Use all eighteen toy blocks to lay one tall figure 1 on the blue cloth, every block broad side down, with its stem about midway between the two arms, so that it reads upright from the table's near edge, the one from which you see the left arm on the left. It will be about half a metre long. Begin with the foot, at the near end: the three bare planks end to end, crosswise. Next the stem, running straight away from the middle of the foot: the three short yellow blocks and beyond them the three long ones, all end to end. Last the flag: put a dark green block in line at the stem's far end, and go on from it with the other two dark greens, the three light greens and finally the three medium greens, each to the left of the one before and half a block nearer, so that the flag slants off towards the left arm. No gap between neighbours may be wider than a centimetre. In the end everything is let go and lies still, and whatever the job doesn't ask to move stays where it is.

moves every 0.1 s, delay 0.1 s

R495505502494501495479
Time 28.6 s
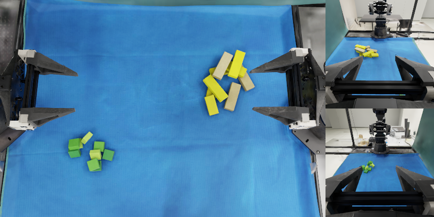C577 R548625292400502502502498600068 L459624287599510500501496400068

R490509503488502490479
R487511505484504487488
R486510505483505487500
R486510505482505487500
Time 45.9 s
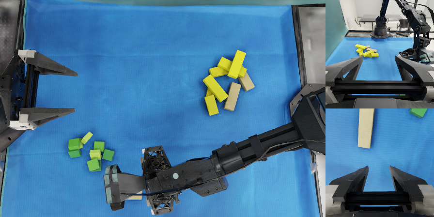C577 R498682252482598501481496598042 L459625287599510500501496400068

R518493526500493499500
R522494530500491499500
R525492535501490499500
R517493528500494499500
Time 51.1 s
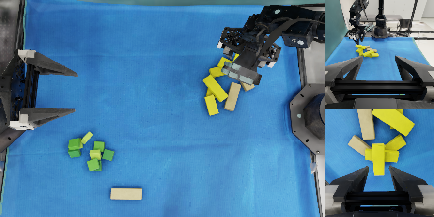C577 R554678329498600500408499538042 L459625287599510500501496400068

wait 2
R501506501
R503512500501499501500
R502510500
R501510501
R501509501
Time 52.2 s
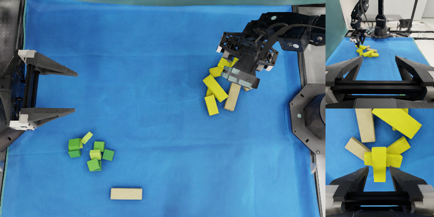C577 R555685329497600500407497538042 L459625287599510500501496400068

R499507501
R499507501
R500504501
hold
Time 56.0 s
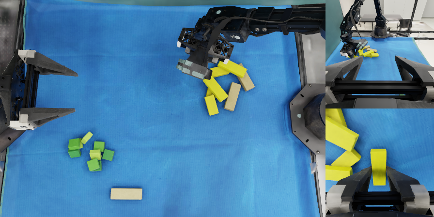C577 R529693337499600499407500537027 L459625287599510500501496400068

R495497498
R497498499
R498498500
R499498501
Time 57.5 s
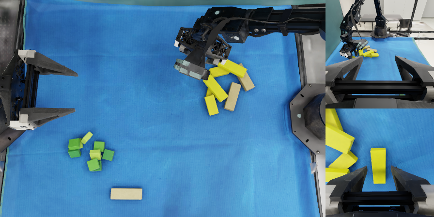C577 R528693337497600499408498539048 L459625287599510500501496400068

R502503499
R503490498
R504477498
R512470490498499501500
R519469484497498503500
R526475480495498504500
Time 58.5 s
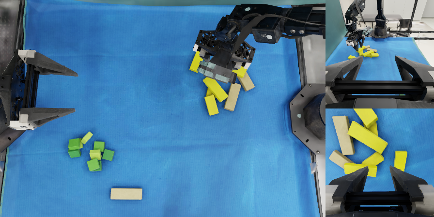C577 R541680325494599488406499535042 L459625287599510500501496400068

R524497482496499502500
R525499481495499502500
R526500480495499501500
R523500484496500501500
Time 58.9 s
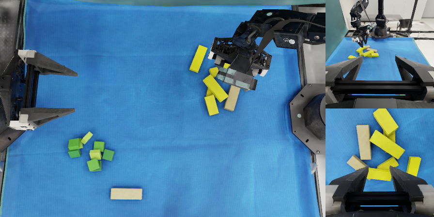C577 R549679319492598483406498533042 L459625287599510500501496400068

R517501489497500501500
R510506493
R506511494
R505513495498501499500
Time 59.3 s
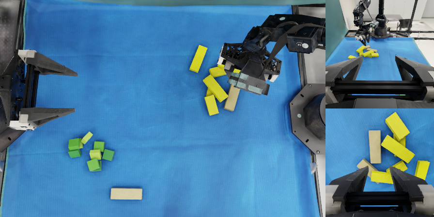C577 R553679316490598481406497534042 L459625287599510500501496400068

R505513495
R505513495
R505512495498499499500
R505512494
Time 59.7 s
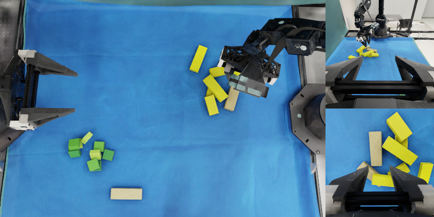C577 R553682315490597480406497534042 L459625287599510500501496400068

R504511495
R504509496
R504507496
R504506497
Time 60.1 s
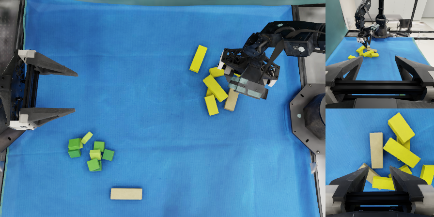C577 R554684314489597480406497534042 L459625287599510500501496400068

R504505497
R504505497
R503505497
R503503497
R502502498
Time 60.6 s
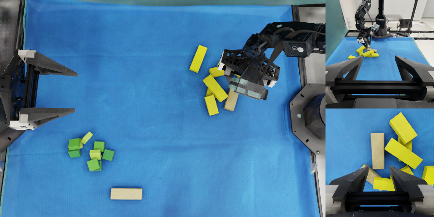C577 R554685314491597479406498534042 L459625287599510500501496400068

hold
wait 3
R500506498
R500512497500500501500
R499511497
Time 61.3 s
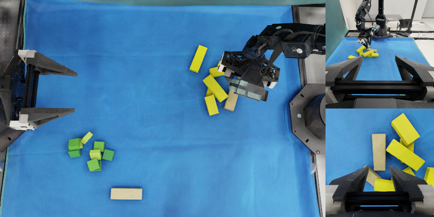C577 R554687313491597479406498533042 L459625287599510500501496400068

R500511498
R499510498
R500510498
R500508498
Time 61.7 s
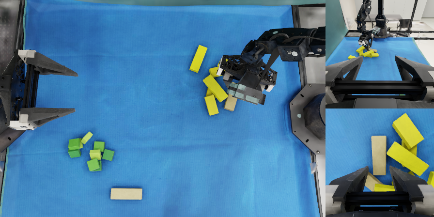C577 R554691312490597479406498533042 L459625287599510500501496400068

R500507499
R499507499
R499507499
R500506498
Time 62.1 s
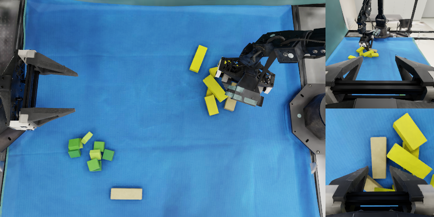C577 R554693312490597479406498533042 L459625287599510500501496400068

R500503499
hold
hold
hold
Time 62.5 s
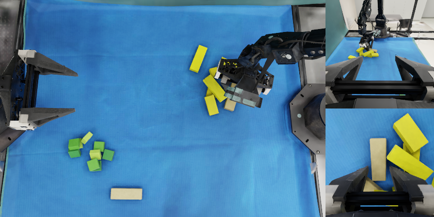C577 R554694311490597479406498533042 L459625287599510500501496400068

R500500500500500500473
R501500500500500500473
R501500500500500500484
R501500500500500500488
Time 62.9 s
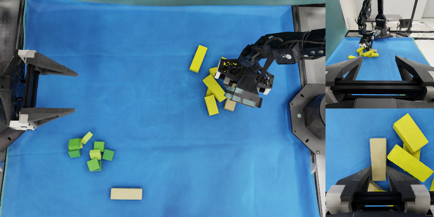C577 R554694311490597479406498533028 L459625287599510500501496400068

R501500500500500500488
R500500501501500500488
R503489495
R506478490
R501468476500507501490
R495464467500514501490
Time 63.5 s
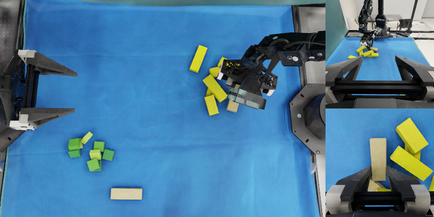C577 R555688308490597479407498537028 L459625287599510500501496400068

R487474462500516501490
R481484463500515501490
R481491469500513500490
R476494471500513501490
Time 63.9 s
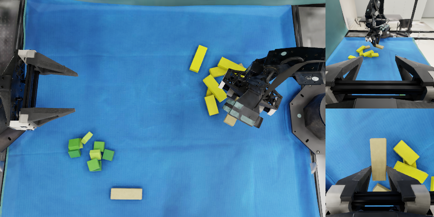C577 R552682295488598481416500554028 L459625287599510500501496400068

R471494471500515502490
R471496472501514502490
R470496470501513502490
R469497469500514503490
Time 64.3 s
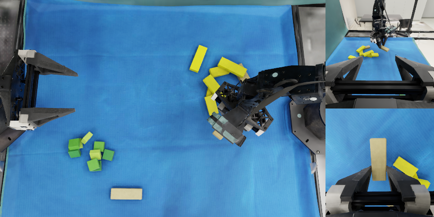C577 R545682286486598485428500569028 L459625287599510500501496400068

R470496471500513503490
R470496471500514503490
R469496469500515502490
R470496470500513503490
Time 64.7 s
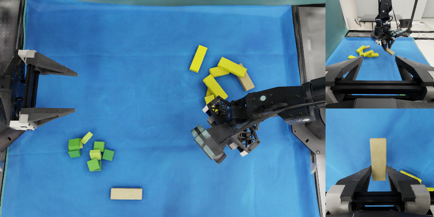C577 R537682276483598489442500582028 L459625287599510500501496400068

R470496469501513503490
R468495468500514503490
R469495469500513503490
R469495468500513503490
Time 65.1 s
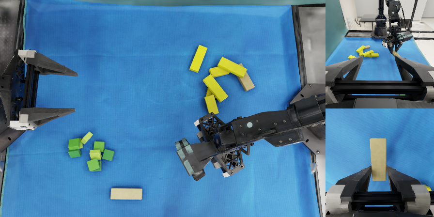C577 R530683265481598493458499591028 L459625287599510500501496400068

R469495467500514503490
R470494468500513503490
R470494467500513503490
R468494467500514503490
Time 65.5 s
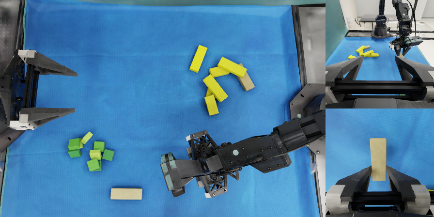C577 R523683255481598498475498597028 L459625287599510500501496400068

R470494468499513503490
R470499470499513503490
R469502474499512504490
R471503478500511504490
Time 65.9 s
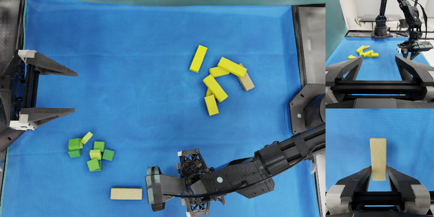C577 R515686246481598501492497600028 L459625287599510500501496400068

R475499481499509504490
R480500487499505504490
R482500492499502504490
R484501495499502503490
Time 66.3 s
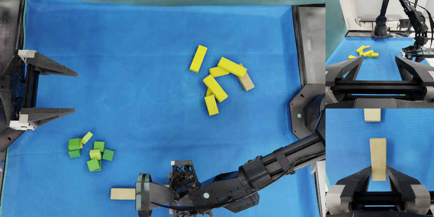C577 R511690242481598504499496600028 L459625287599510500501496400068

R485499494499502504490
R486497495499501504490
R485496496499501504490
R485496495498501504490
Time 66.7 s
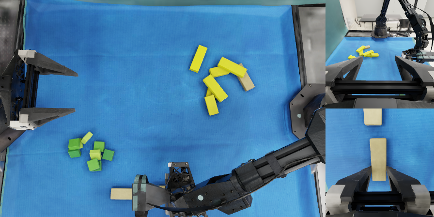C577 R509693241481598504500496600028 L459625287599510500501496400068

R485496495498501504490
R488495497499501504490
R490493498499501503490
R490493499499501503490
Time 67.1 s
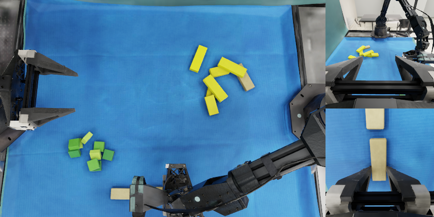C577 R508694240481598504501496600029 L459625287599510500501496400068

R491493498499501503490
R491493498499501503490
R491493498499501503490
R492493500499501503490
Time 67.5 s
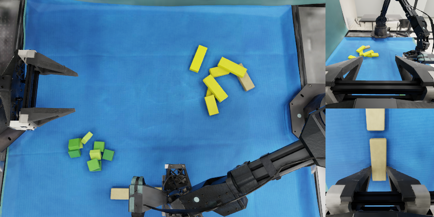C577 R507694240480598504501496600028 L459625287599510500501496400068

R495494500
R496495499
R497495500
R498497500
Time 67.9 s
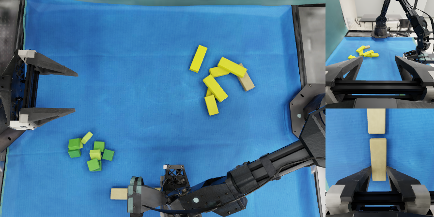C577 R506693240479598504501497600028 L459625287599510500501496400068

R499498500
R499498500
R499498500
R499498500
R499498500
R499498500
R500498500
R500498500
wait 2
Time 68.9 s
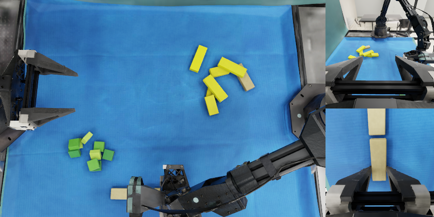C577 R506693240478597503502497600028 L459625287599510500501496400068

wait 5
R501502499
R501504498
R501504498
R500505499
R501505499500500500522
R501505499500500500522
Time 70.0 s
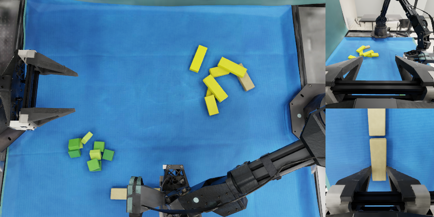C577 R505692240477597503502497600033 L459625287599510500501496400068

R502505499500500499516
R503506500
R502505500
R502505500
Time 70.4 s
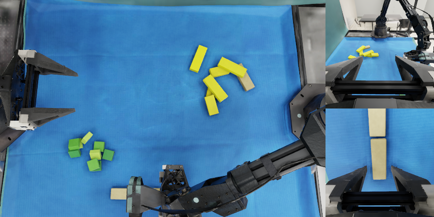C577 R505692239477597503502498600049 L459625287599510500501496400068

R502505500
R504492501
R506480502
R512474513501502500500
R516471524501503501500
R518475529501504501500
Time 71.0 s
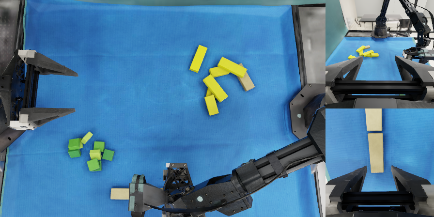C577 R509687242479598504503496600049 L459625287599510500501496400068

R518481535500506501492
R520488537500506501492
R521491538501506501495
R514494526501504501500
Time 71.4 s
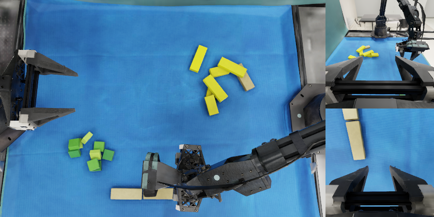C577 R516683255479598506510496599042 L459625287599510500501496400068

R514495526501504501500
R518495529501505500500
R521494535501506500500
R514496527500504500500
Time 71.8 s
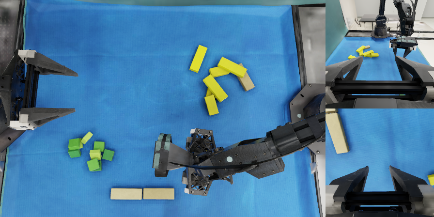C577 R522681264480598509515494599042 L459625287599510500501496400068

R514497527500504500500
R518498530501504500500
R521496535501505500500
R515498526501503500500
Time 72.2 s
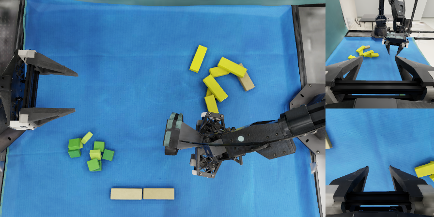C577 R528679274480598510521494598042 L459625287599510500501496400068

R516498526501503500500
R519498529501503500500
R522498535501505499500
R515499527501504499500
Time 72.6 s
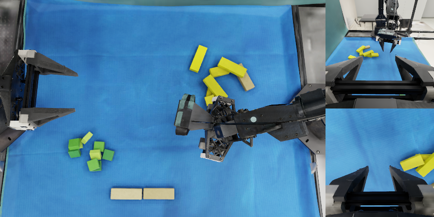C577 R534678284480597512526494596042 L459625287599510500501496400068

R516500526501504499500
R520500528501503499500
R523499535501504499500
R516500526501504499500
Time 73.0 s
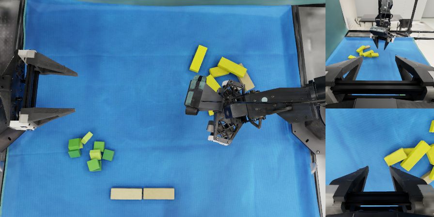C577 R540677293481597513531493595042 L459625287599510500501496400068

R516500525501504499500
R519500527501504499500
R523500536501505499500
R517501526500504499500
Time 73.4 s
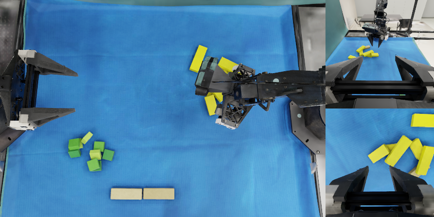C577 R545675303482597515536492593042 L459625287599510500501496400068

R517501525500504498500
R519501526500504498500
R523500534501506498500
R517501525501504499500
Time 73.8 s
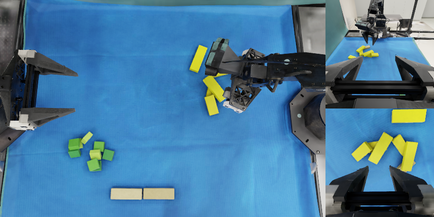C577 R551674313483597517541491591042 L459625287599510500501496400068

R518504524500504498500
R517506524500503498500
R518506526500504498500
R516505523500504499500
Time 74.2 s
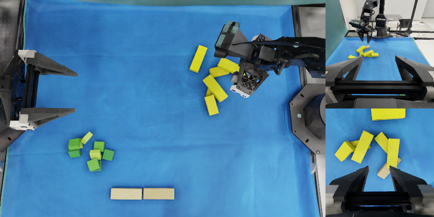C577 R556674322484597519545490589042 L459625287599510500501496400068

R511505514
R506510508
R503513505499501499500
R502516503
